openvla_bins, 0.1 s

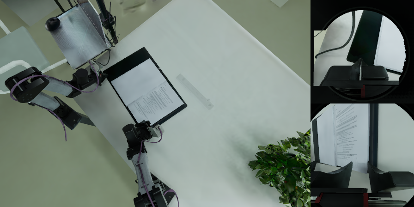R -51 122 953, 41 -49 77, 50 83 26, 48. L -311 -181 1059, 62 -53 57, 74 63 -22, 0. Camera 1015, 0 -22 -98

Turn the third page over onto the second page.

128 128 128 128 128 128 142 128 128 128 128 128 128 0
